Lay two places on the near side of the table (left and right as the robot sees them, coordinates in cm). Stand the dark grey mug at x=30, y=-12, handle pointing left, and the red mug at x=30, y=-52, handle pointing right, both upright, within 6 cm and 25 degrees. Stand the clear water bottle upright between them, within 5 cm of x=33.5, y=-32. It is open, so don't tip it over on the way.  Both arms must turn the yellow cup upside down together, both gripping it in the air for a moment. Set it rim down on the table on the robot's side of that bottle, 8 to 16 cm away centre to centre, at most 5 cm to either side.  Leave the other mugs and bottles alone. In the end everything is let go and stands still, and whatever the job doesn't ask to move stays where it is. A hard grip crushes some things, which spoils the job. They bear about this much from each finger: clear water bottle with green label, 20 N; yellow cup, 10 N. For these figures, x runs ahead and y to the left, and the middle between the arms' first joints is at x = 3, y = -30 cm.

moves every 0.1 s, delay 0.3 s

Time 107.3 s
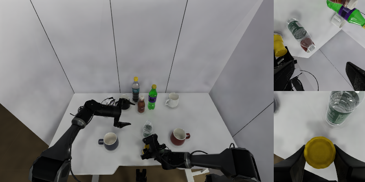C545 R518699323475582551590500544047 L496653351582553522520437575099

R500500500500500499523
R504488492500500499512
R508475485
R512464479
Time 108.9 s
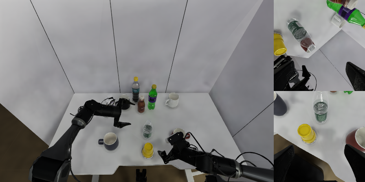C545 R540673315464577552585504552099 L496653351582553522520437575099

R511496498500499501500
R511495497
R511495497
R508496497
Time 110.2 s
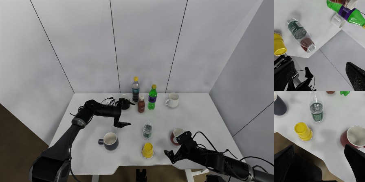C545 R547670314462576552584505554099 L496653351582553522520437575099

hold
hold
hold
hold
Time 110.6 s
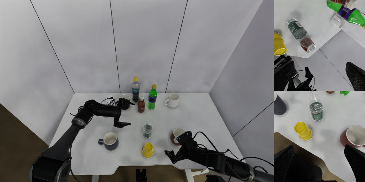C545 R547670314462576552584506554099 L496653351582553522520437575099

hold
hold
hold
hold
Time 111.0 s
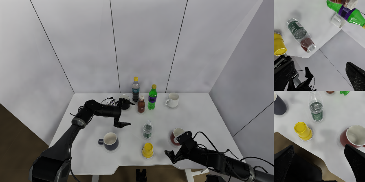C545 R547670314462576552584506554099 L496653351582553522520437575099

hold
hold
hold
hold
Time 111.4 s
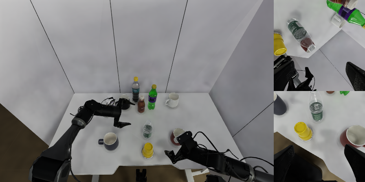C545 R547670314462576552584506554099 L496653351582553522520437575099

done
